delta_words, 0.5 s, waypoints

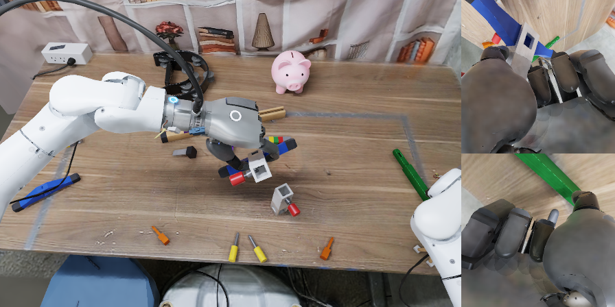R 528 731 342, 0 100 1, -95 0 -30, 31, tips -38 -145 234, -37 -184 234, -9 -140 134, 11 -142 126, 27 -153 114. L 54 548 327, 32 95 5, 91 -32 27, 31, tips -40 149 227, -40 189 228, -13 148 138, 9 151 137, 24 157 119. Camera 786, 0 85 53, 100 0 0

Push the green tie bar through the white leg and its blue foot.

R right 2 down 44 away 2 cw 1 tipright 1 open 3t500500500i500501500 L right 0 close 31t500500500
